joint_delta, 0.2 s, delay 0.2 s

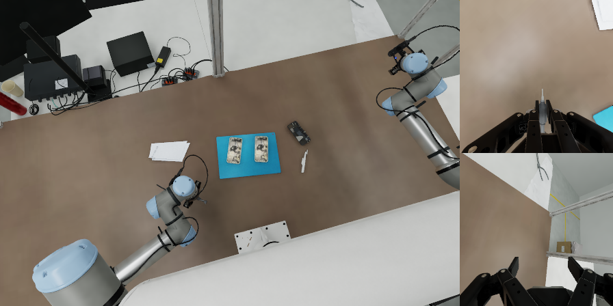R joints 83 -79 82 -66 92 3, 677 -881 267, 41 -58 -70, 13 -73 67, 88. L joints -30 -102 -114 -96 -109 -119, 331 275 78, -1 0 -100, 76 -65 -1, 16. Camera 137 165 1337, 28 -9 -96, -26 -97 1

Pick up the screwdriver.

L491483530440483446484
